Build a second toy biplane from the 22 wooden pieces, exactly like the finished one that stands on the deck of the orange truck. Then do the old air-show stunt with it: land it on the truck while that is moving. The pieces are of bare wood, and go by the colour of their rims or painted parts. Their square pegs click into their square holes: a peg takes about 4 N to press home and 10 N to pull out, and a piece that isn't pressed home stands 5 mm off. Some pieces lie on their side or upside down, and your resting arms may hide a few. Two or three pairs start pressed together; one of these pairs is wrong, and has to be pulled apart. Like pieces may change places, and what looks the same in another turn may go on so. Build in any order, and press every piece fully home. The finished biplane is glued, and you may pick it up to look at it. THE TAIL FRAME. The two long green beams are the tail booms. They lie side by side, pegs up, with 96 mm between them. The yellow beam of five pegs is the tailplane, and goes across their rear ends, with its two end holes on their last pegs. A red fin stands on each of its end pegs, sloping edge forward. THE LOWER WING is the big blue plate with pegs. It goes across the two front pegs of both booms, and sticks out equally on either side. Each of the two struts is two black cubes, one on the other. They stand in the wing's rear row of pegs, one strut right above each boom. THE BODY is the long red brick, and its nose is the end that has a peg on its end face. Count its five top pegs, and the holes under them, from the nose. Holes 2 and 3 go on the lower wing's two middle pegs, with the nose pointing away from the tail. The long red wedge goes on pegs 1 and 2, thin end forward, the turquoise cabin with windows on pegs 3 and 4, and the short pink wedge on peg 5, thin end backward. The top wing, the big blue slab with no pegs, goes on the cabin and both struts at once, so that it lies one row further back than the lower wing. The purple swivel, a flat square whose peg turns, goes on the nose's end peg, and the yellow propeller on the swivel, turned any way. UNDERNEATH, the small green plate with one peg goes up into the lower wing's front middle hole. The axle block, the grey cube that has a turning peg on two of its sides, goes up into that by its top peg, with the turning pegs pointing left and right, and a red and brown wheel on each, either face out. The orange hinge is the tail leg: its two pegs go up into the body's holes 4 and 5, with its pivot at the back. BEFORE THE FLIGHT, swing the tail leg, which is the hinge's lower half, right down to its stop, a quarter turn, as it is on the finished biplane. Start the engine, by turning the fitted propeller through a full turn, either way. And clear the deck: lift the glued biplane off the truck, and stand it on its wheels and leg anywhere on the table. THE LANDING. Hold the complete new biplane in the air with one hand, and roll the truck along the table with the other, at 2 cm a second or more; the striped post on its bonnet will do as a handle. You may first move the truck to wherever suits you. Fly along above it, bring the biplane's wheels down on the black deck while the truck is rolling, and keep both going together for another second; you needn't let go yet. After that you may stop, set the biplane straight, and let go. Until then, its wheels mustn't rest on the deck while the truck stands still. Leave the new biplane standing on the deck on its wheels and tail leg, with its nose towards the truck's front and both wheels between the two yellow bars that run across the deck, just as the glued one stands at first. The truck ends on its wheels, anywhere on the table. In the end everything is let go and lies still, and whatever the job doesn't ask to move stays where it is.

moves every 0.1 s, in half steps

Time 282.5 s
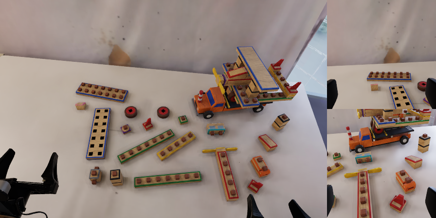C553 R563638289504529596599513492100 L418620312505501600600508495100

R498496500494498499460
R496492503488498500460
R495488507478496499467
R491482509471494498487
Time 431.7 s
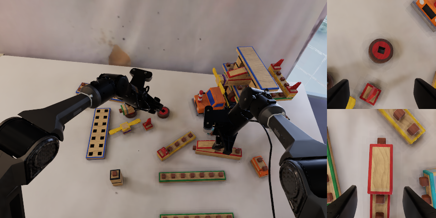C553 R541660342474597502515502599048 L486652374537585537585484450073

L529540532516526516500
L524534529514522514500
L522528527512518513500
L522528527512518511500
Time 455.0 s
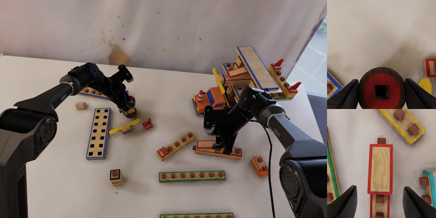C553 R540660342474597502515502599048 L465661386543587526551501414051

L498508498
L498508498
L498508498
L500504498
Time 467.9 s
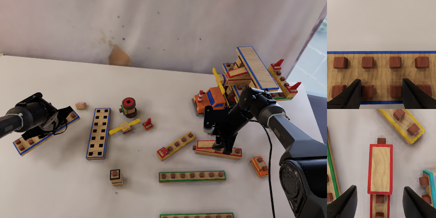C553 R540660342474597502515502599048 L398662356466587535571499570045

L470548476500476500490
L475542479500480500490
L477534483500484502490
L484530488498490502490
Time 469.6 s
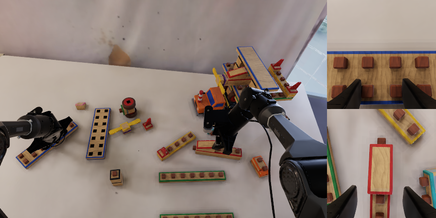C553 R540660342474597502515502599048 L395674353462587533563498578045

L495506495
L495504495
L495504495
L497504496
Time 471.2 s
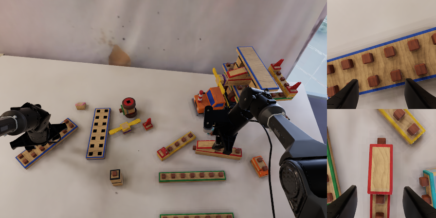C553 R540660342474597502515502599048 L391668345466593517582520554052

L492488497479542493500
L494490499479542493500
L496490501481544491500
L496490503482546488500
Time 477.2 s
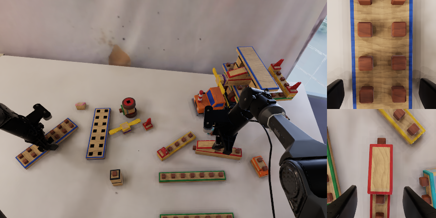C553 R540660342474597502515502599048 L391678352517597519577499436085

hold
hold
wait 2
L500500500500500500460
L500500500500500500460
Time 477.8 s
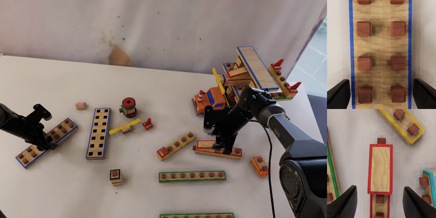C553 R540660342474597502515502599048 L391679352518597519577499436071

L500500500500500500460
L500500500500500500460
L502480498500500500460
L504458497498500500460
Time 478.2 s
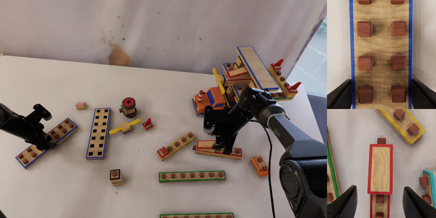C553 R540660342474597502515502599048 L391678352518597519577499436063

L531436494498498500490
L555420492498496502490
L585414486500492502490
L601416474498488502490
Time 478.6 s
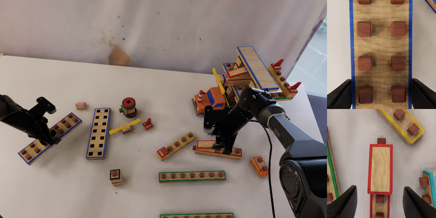C553 R540660342474597502515502599048 L400667351516597519578499438063

L596430465498488502490
L582440463498488502490
L570448462500488502490
L543464474500490502490
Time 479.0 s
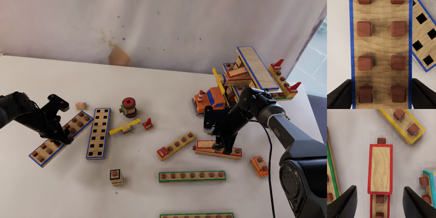C553 R540660342474597502515502599048 L415659345515597519582499442063

L542466470500490502490
L548462465503490504490
L561456455503488504490
L542466470504492501490
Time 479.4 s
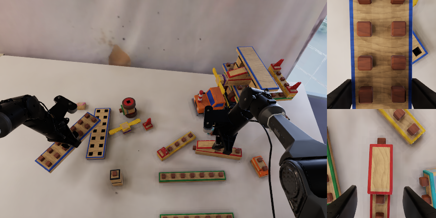C553 R540660342474597502515502599048 L422655340513597520584500446063

L540468466504490501490
L545468458504488499490
L556464452506484499490
L538470467504488499490
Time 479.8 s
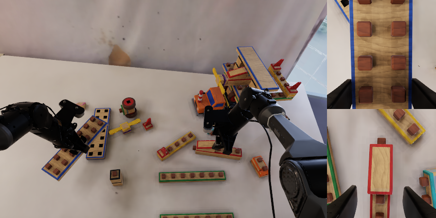C553 R540660342474597502515502599048 L432650333512597522587500451063

L540474464504486499490
L547474461504484499490
L551474459504484497490
L557476460502480498490
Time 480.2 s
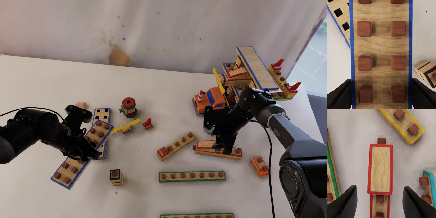C553 R540660342474597502515502599048 L440647326512597523590499457063

L561480461501478496490
L551482471502480498490
L554486479502480498490
L562488481502478498490
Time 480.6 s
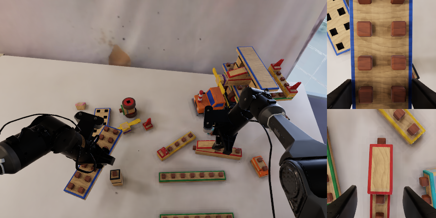C553 R540660342474597502515502599048 L449647320510597522594498465063

L559486488504480497490
L566492493504480499490
L572498496502480500490
L576500496502480500490
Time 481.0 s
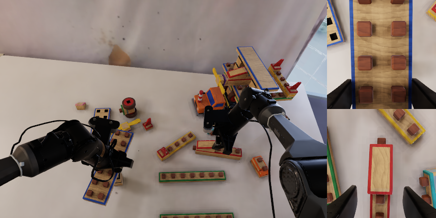C553 R540660342474597502515502599048 L460647317508597523597498475063

L580504495502480500490
L580508495502482502490
L582512493504482501490
L556504498504488501490
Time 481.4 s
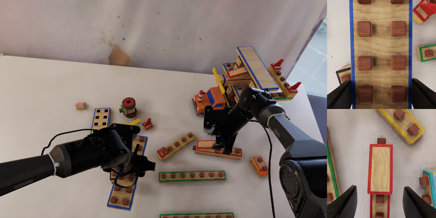C553 R540660342474597502515502599048 L475651314505597522599499485063

L554506495506488501490
L561508490506488501490
L574514484508486501490
L553508491506488499490
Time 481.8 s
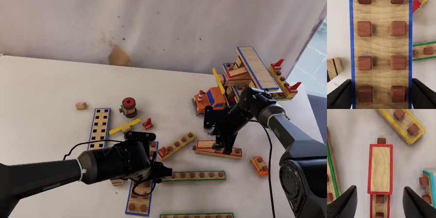C553 R540660342474597502515502599048 L485655311502597524599500490063

L551510487508488499490
L556514482508488499490
L569518474510488499490
L550510483508492499490
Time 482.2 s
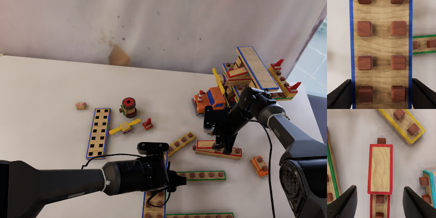C553 R540660342474597502515502599048 L493659307501597525600501495063

L544508486508492497490
L539508487508492497490
L540510484508492497490
L537508487508494497490
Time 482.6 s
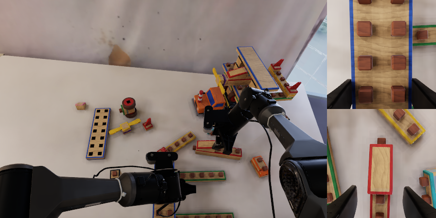C553 R540660342474597502515502599048 L499663302500596527600501499063

L529502494508496497490
L522502501508496497490
L517504506508498497490
L515504506507498495490
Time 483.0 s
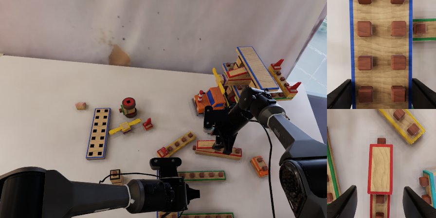C553 R540660342474597502515502599048 L501666300498596528600502501063

L515504506505500495490
L513504506505500495490
L511508505
L509506505
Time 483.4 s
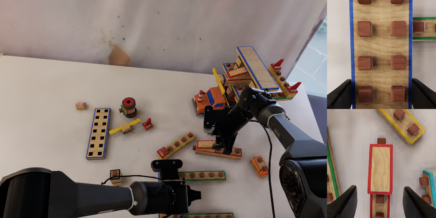C553 R540660342474597502515502599048 L502668300499596529600501501063

L507502505
L505496507
L505492507
L505492507
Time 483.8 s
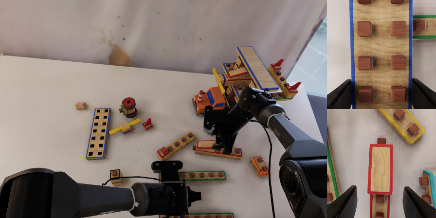C553 R540660342474597502515502599048 L502669300499596529600500501063

L505492507
L505492507
L503494506
L503494504
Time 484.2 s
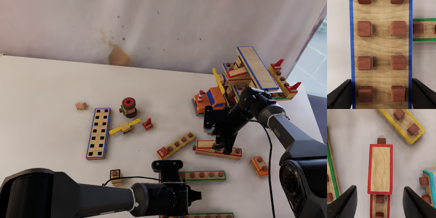C553 R540660342474597502515502599048 L503669301499595530600500501063

L502496502
L502496502
L502496502
L502496500
L502496500
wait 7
L500502502
L499504504
L501504506
L501506508
L499508506
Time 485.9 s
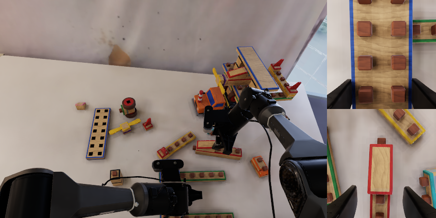C553 R540660342474597502515502599048 L503668301501595531600499501063

L499514504
L499514504
L495512505
L493512505
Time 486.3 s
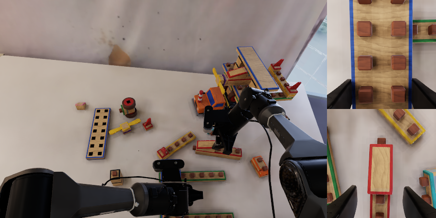C553 R540660342474597502515502599048 L504668301502595531600498500063

L492512503
L492512503
L492512503
L494512503
L494508503
L494506501
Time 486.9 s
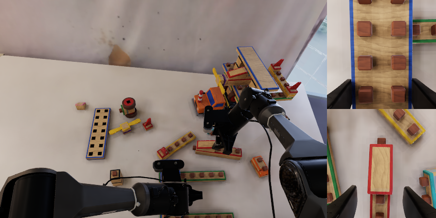C553 R540660342474597502515502599048 L504670301501595531600499500063

L496502501
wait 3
L500500502
L500502502
L500504502
L500506500
L500508500
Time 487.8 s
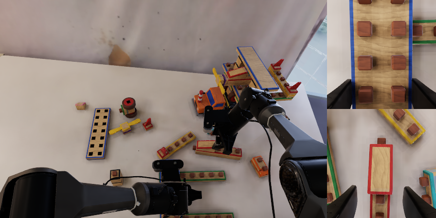C553 R540660342474597502515502599048 L503670302500595531600499501063

L500508500
L500508500
L500508500
L498506500500496500490
L496506503
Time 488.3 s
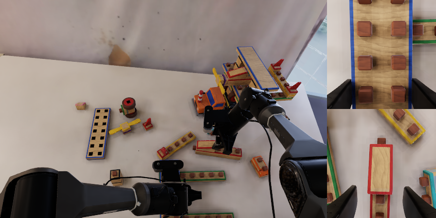C553 R540660342474597502515502599048 L503671302500595531600500501063

L494504503
L495502505500496502490
L496500503
hold
L500500502498498500490
L500502502
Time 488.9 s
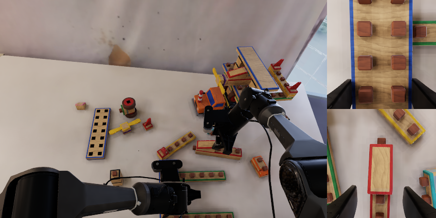C553 R540660342474597502515502599048 L503672302500595531600500502063

L502502502496500499490
L504504499494500499490
L504504497492500499490
L506504497492502497490
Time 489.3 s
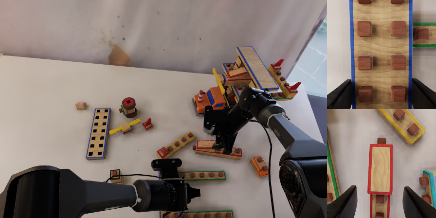C553 R540660342474597502515502599048 L503672303499596529600500503063

L504504497492502497490
L504506497492500499490
L501506496494500499490
L501506494
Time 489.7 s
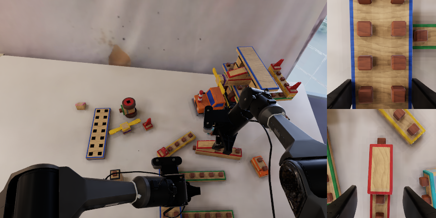C553 R540660342474597502515502599048 L503672303500596527600499503063

L501508494
L499508492
L499506494
L499506494
L499506494
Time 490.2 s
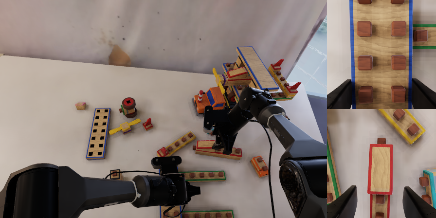C553 R540660342474597502515502599048 L503672303500596526600499503063

L499506494
L499506494
L498490498
L499474504502498500490
L498478498500500502490
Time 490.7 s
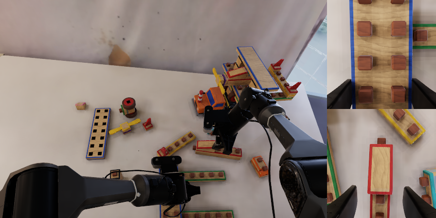C553 R540660342474597502515502599048 L503672303501597526600499503063

L501484492498500502490
L501486496
L502488498
L502488502
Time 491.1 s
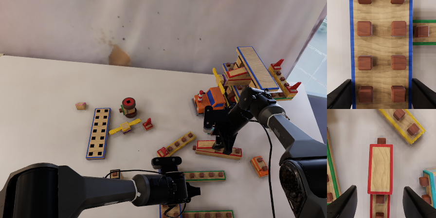C553 R540660342474597502515502599048 L503672302500597524600499503063

L502488502
L505486503
L505486503
L505486503
L503484504
L502486502
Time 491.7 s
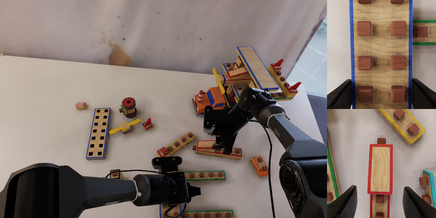C553 R540660342474597502515502599048 L503671302499597524600500503063

L502490502
L502490502
L502492502
L502494502
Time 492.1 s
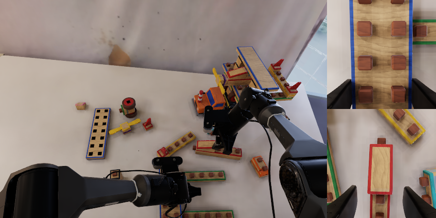C553 R540660342474597502515502599048 L503671302499597524600500503063

L502496502
hold
hold
hold
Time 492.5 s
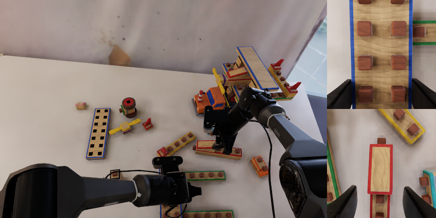C553 R540660342474597502515502599048 L503670302499597524600500503063

hold
L500504500
L500506500
L500508500
L500508500
L500510500
L500512500
L500514498
L500516498
L498516498
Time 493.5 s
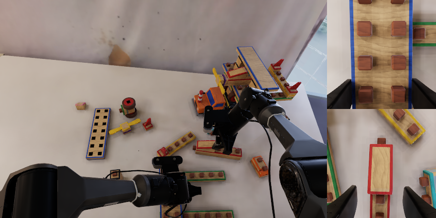C553 R540660342474597502515502599048 L503670302499597525600500503063

L498516498
L498516498
L498516498
L498516498
L498512498
